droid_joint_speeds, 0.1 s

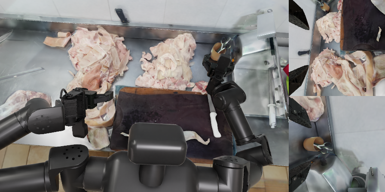R joints -24 -38 25 -99 -60 26 -47, 647 -327 163, 88 -25 -41, -27 -96 0, 94. L joints -56 110 -40 -154 -31 -25 -48, 342 230 328, 62 -18 -77, 9 98 -16, 95. Camera -24 22 1250, 36 2 -93, 8 -100 1

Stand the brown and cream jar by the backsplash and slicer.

done
